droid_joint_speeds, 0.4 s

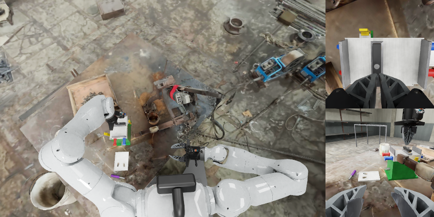R joints -17 -11 -31 -130 48 -20 15, 232 -20 200, 16 96 -25, 99 -16 0, 42. L joints 132 56 -100 -92 -56 9 -50, 428 312 198, 1 -2 -100, -100 0 -1, 1. Camera 51 39 1213, 41 -2 -91, -5 -100 -1

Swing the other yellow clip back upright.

[0.00, 0.00, 0.00, 0.00, 0.00, 0.00, 0.00, 0.47, -0.23, -0.10, 0.50, -0.15, 0.28, -0.15, 0.16, 0.99]
